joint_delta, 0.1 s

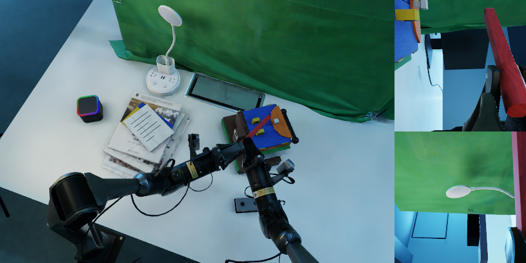R joints 34 96 -40 -2 -55 91, 387 -36 232, 82 57 3, 3 2 -100, 16. L joints -42 97 -44 8 -52 -90, 359 -16 234, 70 -71 3, -4 0 100, 41. Camera 31 -19 1020, 39 15 -91, 35 -94 0

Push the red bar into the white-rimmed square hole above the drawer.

R500500500500500500484 L497512481490515502499
